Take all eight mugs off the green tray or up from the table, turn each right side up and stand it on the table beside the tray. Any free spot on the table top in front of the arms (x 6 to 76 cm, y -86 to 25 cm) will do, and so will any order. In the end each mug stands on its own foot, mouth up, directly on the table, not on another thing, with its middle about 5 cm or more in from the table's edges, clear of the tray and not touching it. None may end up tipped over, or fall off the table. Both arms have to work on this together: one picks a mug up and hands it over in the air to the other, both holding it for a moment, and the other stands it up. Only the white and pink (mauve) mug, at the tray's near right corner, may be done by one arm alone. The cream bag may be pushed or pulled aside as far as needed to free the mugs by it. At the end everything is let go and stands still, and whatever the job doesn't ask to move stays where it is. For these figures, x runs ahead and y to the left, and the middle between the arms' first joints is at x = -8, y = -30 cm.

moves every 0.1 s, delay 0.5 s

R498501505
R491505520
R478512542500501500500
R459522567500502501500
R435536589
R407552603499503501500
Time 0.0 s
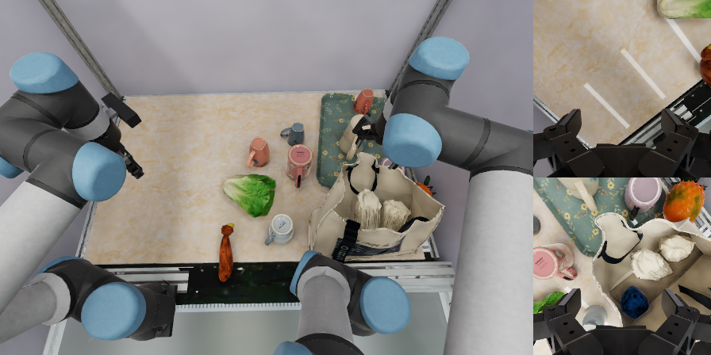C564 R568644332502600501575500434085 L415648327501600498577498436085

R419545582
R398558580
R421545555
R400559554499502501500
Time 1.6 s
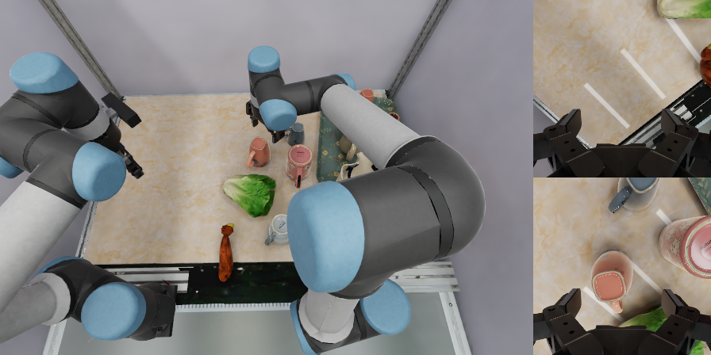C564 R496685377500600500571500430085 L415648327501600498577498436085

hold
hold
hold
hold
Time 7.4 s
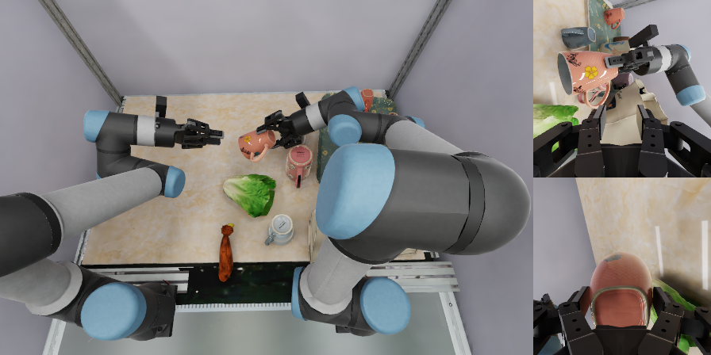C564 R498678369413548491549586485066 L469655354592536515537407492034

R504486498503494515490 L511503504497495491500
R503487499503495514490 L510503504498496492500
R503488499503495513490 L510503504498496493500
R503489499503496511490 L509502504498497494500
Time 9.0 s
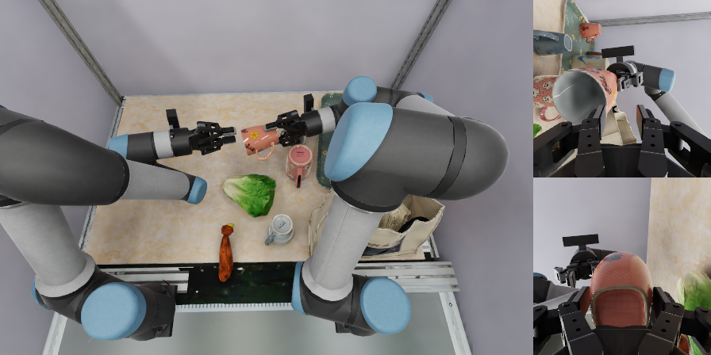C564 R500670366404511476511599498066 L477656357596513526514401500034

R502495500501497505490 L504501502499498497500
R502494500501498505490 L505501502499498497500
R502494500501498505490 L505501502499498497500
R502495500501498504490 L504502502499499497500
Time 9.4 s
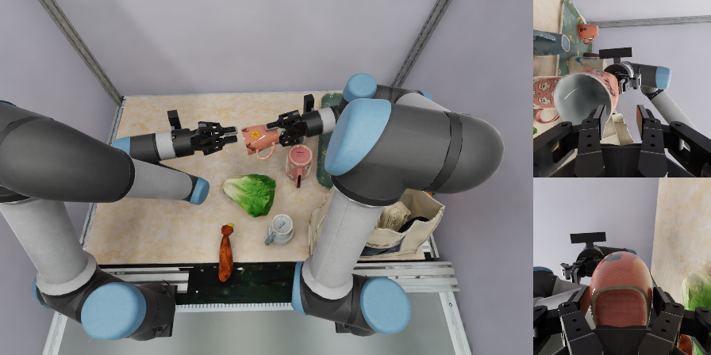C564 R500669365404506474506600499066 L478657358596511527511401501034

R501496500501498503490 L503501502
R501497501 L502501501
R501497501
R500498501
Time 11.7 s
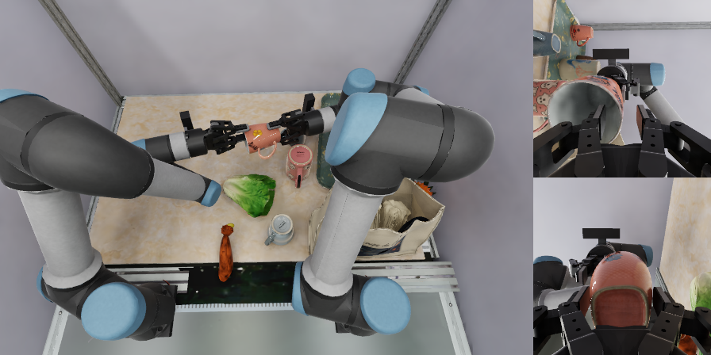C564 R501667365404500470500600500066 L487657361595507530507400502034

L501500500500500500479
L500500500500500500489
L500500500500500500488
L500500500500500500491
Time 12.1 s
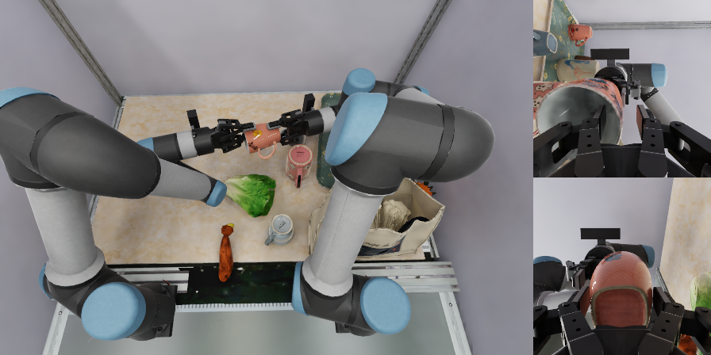C564 R501667365404500470500600500066 L491658362595507530507400502025

L499499500500500500492
L499499500500500500492
R500500500500500500519 L499499500500500500492
R501500500500500500519
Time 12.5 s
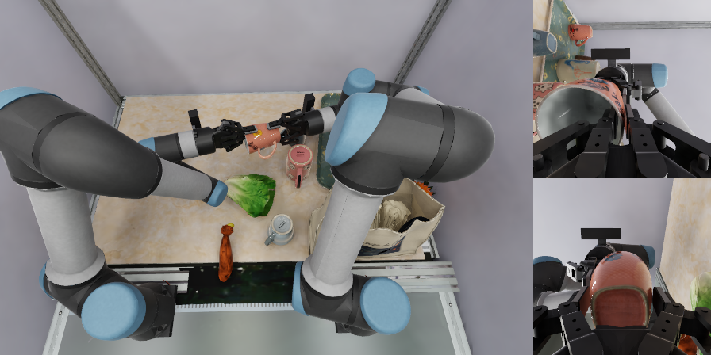C564 R501667365404500471500600500066 L492658362595507530507400502008

R506503501500500500519 L495502499
R512505502500500499519 L490504498
R516507503500500499515 L486506497500500501493
R519509500500501496500 L485510500499500504494
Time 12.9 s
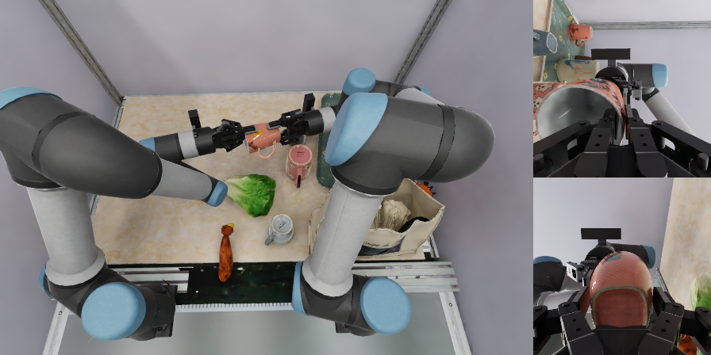C564 R501667365404500471500600500066 L492658362595507530507400502008

R520511497501501494500 L484513502498500507494
R516512491501502490500 L487515507497500511494
R513512486501502487500 L490516511496500514494
R509511482501503486500 L492515513496500515494
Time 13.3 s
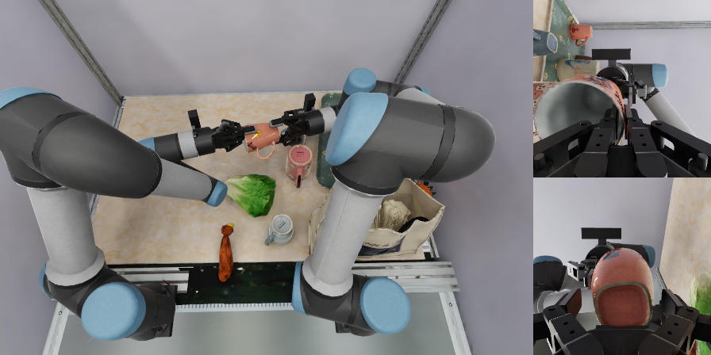C564 R502667365404501471500600500084 L491658362595507530507400502006

R507511480501503484500 L494515515496500516494
R505510479502503484500 L495515517496500517494
R504509478502503483500 L496515517496500517494
R503509478502503483500 L497514518496500518494
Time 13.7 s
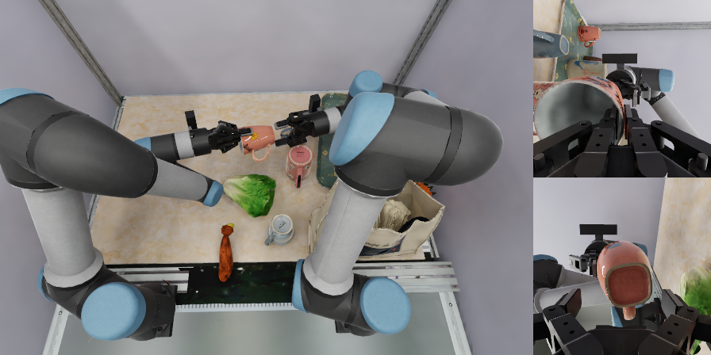C564 R506669364404506471506600501085 L488662363595514530513401505006

R503509478502503483500 L498513519496500518494
R502509478502503483500 L498513519496500518494
R503509478502503483500 L499512519496500518494
R503509478502503483500 L499512518496500518494
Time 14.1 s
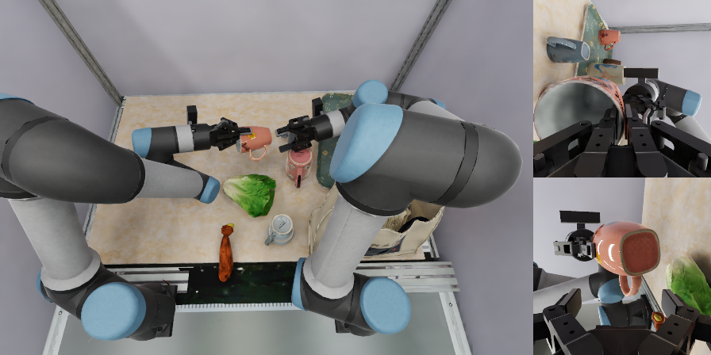C564 R507672359405519474519598502085 L487666367592528528527404509006

R503509478502503483500 L500512518496500517494
R502509478501503483500 L500512518496500517494
R502509478501503483500 L500512518496500517494
R501509478501503484500 L500512519496500517494
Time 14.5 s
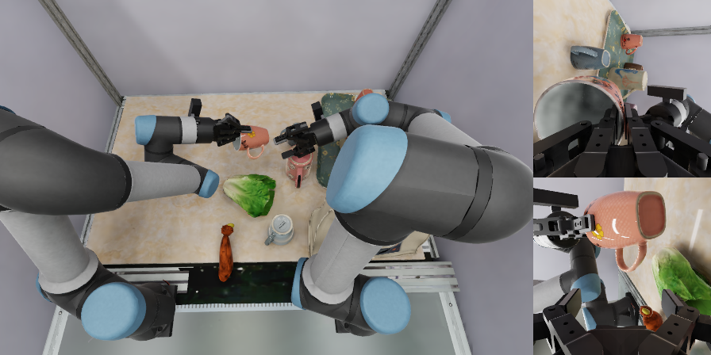C564 R508674354409533476533594504085 L486671371586543527541410513006

R501509477502503483500 L500512519496500518494
R501509477502503483500 L500511519496500518494
R501509477502503483500 L500511519496500518494
R502509477502503483500 L499511519496501518494
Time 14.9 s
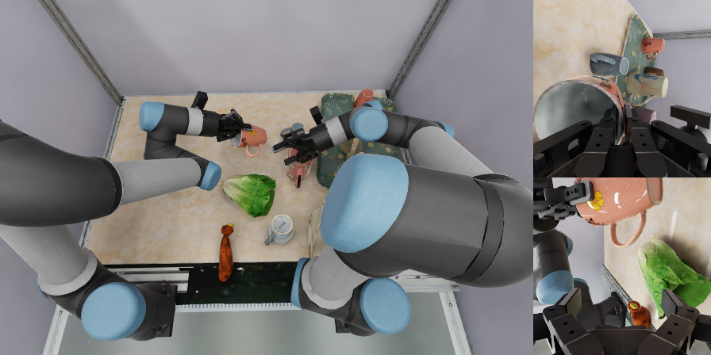C564 R509676349414546479546589505085 L486675376579556525554417518006

R502509477502503483500 L499511519496501517494
R502509477502503483500 L499511518496501517494
R502509477502503483500 L500511518495500517494
R502509477502503483500 L500513519495500518494
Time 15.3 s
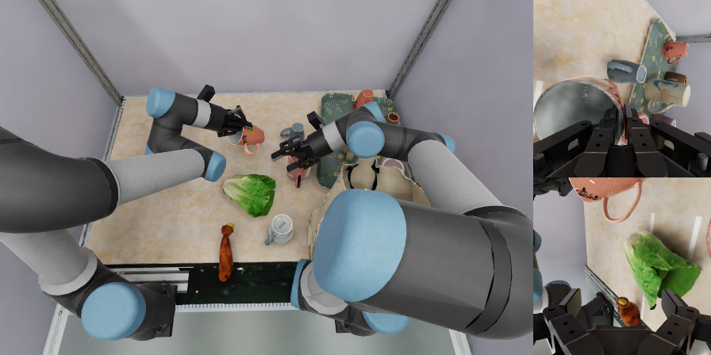C564 R509678343420558482558581505085 L486679381569569522565427521006

R502509478502502483500 L500513519495500518494
R502509478501502483500 L500514519495500518494
R502509478501502483500 L500514519495500518494
R502509478501503484500 L500514519495500518494
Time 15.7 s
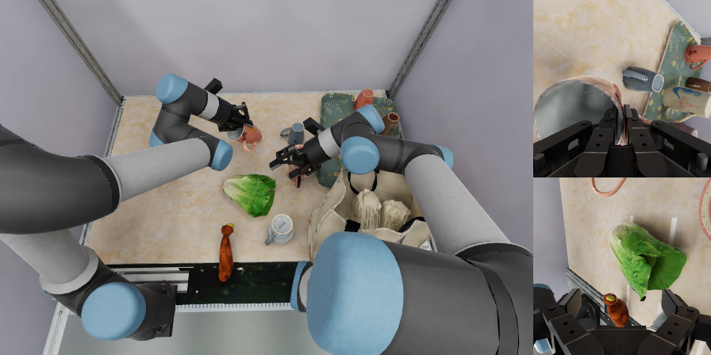C564 R510680338429569485569572505085 L486682385559579519575439524006

R502508477502503484500 L500514519495501518494
R502508477502503483500 L499514519495501518494
R502508477502503483500 L499514519496501517494
R502508477502503483500 L499514519496500517494
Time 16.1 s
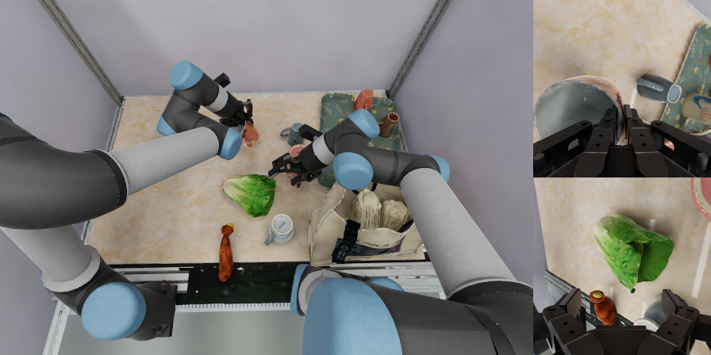C564 R510682331440579488580560505085 L486686390544589514584454527006

R502508477502503483500 L500515519495500518494
R502508478502503483500 L500515519495500518494
R502508478502503483500 L500515518495500518494
R502508478502502484500 L500514518495500517494
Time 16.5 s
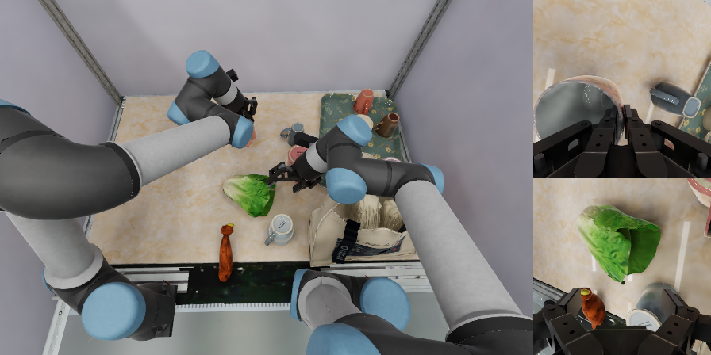C564 R511683327450586491586550504085 L486689394532594510590466529006

R502508479502502485500 L499514517496500516494
R502507480502502486500 L499513516496500514494
R502506483501502487500 L499511514497500513494
R502505485501502488500 L500511511497500510494
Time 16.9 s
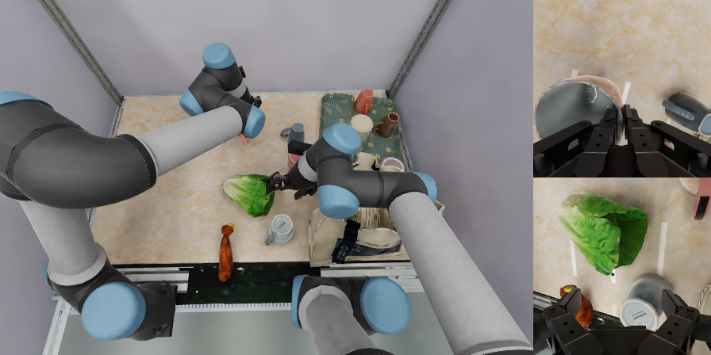C564 R511685321463593493593538503085 L486693399518598506594481530006

R501505486501502489500 L500511509498500509494
R501505487501502490500 L500511508498500507494
R501504488501502491500 L500510506498500506494
R501504489501501492500 L500510506498500505494
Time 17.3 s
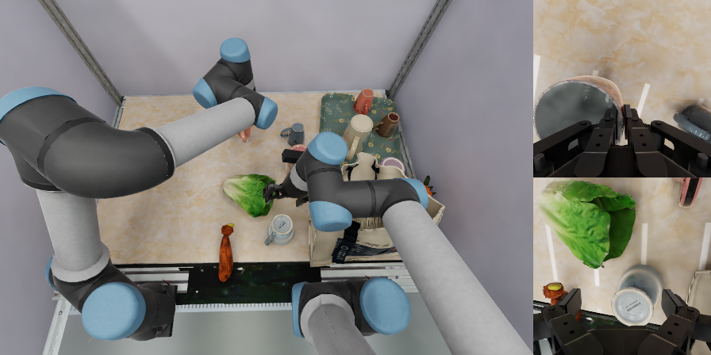C564 R512687316474597496597526502085 L485696403505600502595495530006

R501504490501501493500 L500509505499500504494
R501503492501501494500 L500507504499500504494
R501503493501501494500 L500507503
R501503494501501495500 L500506502
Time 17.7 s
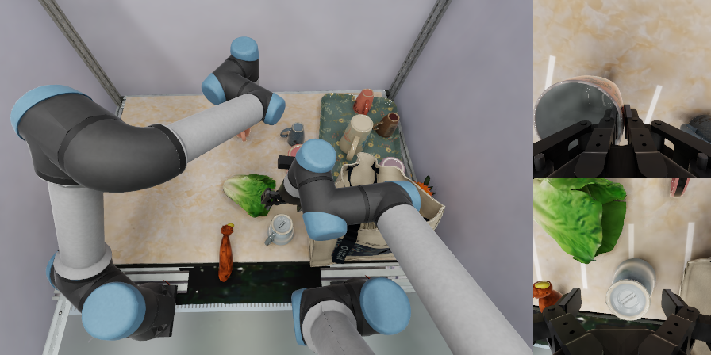C564 R512688313483598497599517501085 L485699405498600500595502530006

R501503494500501495500 L500506502
R501503494500501496500 L500506501
R501502495500501496500 L500506501
R500502495500500496500 L500505501
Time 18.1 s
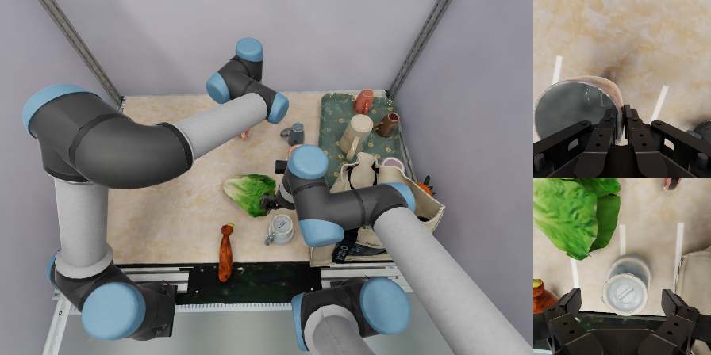C564 R513689310489599498599511500085 L485701406494600498595506530006

R500502495500500496500 L500505501
R500503495500500496500 L499505500
R501503496500500497500 L499505500
R501502496500501497500 L499505500
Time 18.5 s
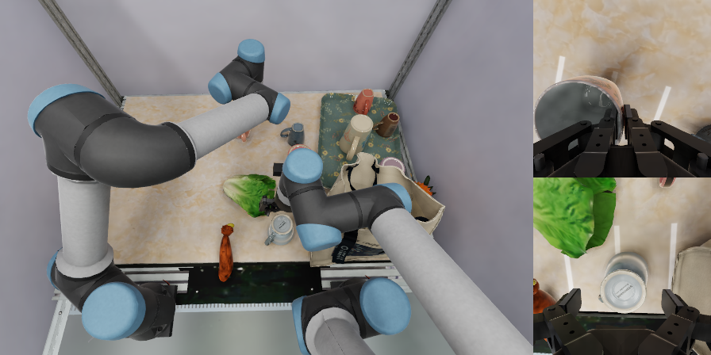C564 R513689309492600499600508499085 L485703406493600498595507530006

R501502496500501497500 L499505500
R501502496500501497500 L499505500
R500503496500501497500 L499506499
R500503496500500497500 L498506499
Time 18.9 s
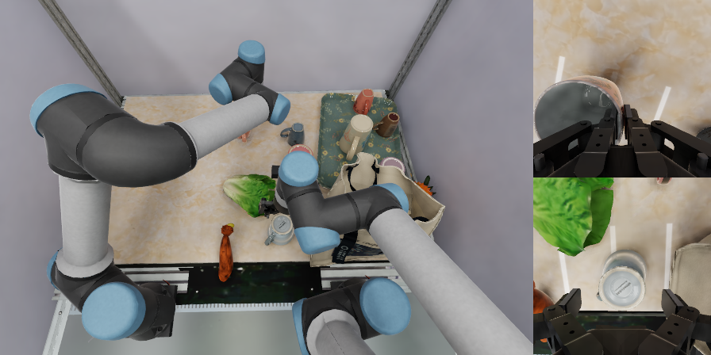C564 R513689308495600499600505499085 L485703407493600498595507530006

R500503496500500497500 L498506499
R501503497 L498506499
R501502498 L498505499
R501502498 L498504499
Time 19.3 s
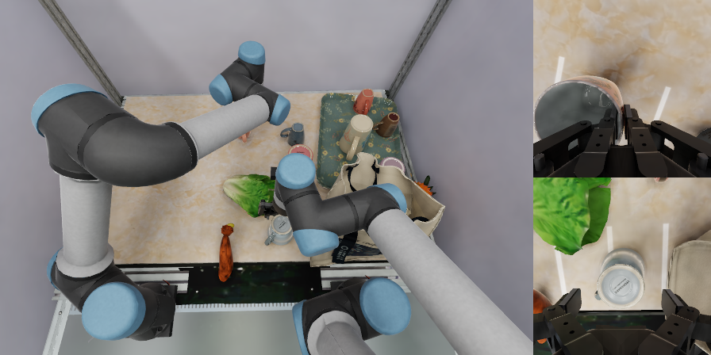C564 R513689307497600500600503498085 L485704407493600498595507530006

L498503499
L498502499
L498502499
L498502499
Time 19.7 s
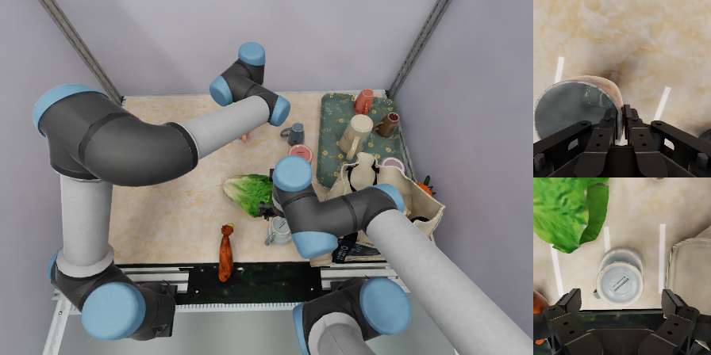C564 R513690306499600500600501498085 L485705407494600498595507530006

L498502499
L498502499
L498502499
L498502499
R498506500500501499500 L498502499499500501528
R497511500500502499500 L498502499499500501528
R497517500 L498502499499500501528
R496521499500503499500 L499502499499500501528
R497517499 L499502500500500500521
